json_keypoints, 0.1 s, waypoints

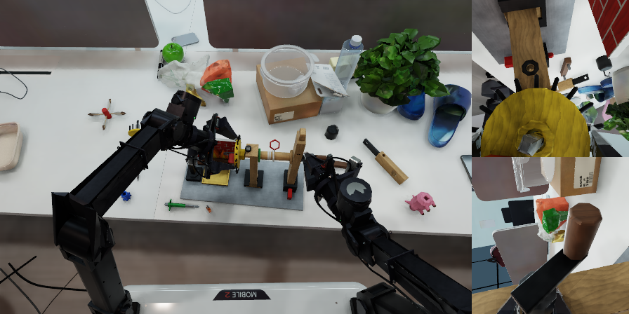R 342 -171 173, 90 37 -23, -25 2 -97, 22. L 369 12 173, 2 -73 -68, 98 -12 16, 76. Camera -20 -14 863, 48 3 -88, -2 -100 -4
{"right": {"points": [234.3, -215.1, 199.8, 347.7, -171.1, 192.9, 337.2, -170.3, 152.3]}, "left": {"points": [365.7, 100.0, 255.0, 415.5, 6.3, 181.3, 321.6, 17.8, 165.6]}}

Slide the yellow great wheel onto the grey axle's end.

{"right": {"points": [234.3, -214.6, 199.3, 345.1, -170.6, 182.3, 340.0, -170.2, 162.4]}, "left": {"points": [363.7, 92.6, 255.3, 393.7, 1.6, 177.9, 339.5, 8.1, 169.0]}}
